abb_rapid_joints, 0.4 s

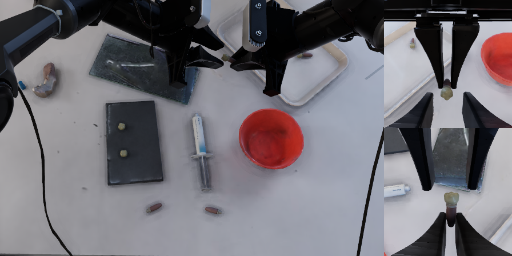R joints 1 116 -80 45 58 -106, 400 -104 104, 8 60 -79, 100 -5 6, 8. L joints -28 126 -95 -66 55 107, 399 -59 125, 2 -80 -60, -99 4 -9, 28. Camera 4 8 704, 41 -5 -91, 2 -100 6
T_ROB_R: MoveAbsJ [0.7,115.6,-80.3,45.0,57.8,-105.5], vmax, fine, tool0;
T_ROB_R: g_MoveTo 7.8;
T_ROB_L: MoveAbsJ [-27.9,126.3,-94.9,-65.7,55.0,106.9], vmax, fine, tool0;
T_ROB_L: g_MoveTo 28.0;

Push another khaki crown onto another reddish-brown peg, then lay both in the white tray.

T_ROB_R: MoveAbsJ [-0.8,117.4,-83.1,38.1,58.3,-103.6], vmax, fine, tool0;
T_ROB_R: g_MoveTo 0.0;
T_ROB_L: MoveAbsJ [-28.9,121.3,-89.1,-49.3,55.9,93.0], vmax, fine, tool0;
T_ROB_L: g_MoveTo 28.2;
